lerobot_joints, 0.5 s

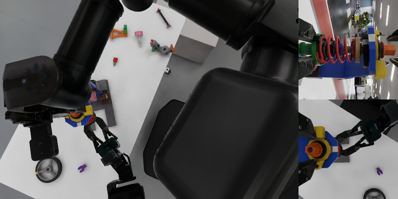R joints -94 -13 94 -102 -5 56 82, 419 49 349, 0 0 -100, 84 54 0, 42. L joints -6 43 -62 -93 23 -29 25, 409 60 190, 86 -50 -9, -50 -86 -4, 26. Camera 161 16 958, 7 -16 -98, -93 -38 0
{"right_j1.pos": -94.5, "right_j2.pos": -13.2, "right_j3.pos": 93.9, "right_j4.pos": -102.0, "right_j5.pos": -5.0, "right_j6.pos": 56.1, "right_j7.pos": 82.1, "right_grip.pos": 44, "left_j1.pos": -5.7, "left_j2.pos": 43.1, "left_j3.pos": -62.4, "left_j4.pos": -92.6, "left_j5.pos": 23.4, "left_j6.pos": -29.1, "left_j7.pos": 25.0, "left_grip.pos": 27}

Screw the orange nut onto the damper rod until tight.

{"right_j1.pos": -95.4, "right_j2.pos": -13.4, "right_j3.pos": 93.4, "right_j4.pos": -102.3, "right_j5.pos": -5.4, "right_j6.pos": 56.2, "right_j7.pos": 82.9, "right_grip.pos": 46, "left_j1.pos": -5.6, "left_j2.pos": 43.2, "left_j3.pos": -62.4, "left_j4.pos": -92.8, "left_j5.pos": 23.4, "left_j6.pos": -29.0, "left_j7.pos": 25.1, "left_grip.pos": 0}
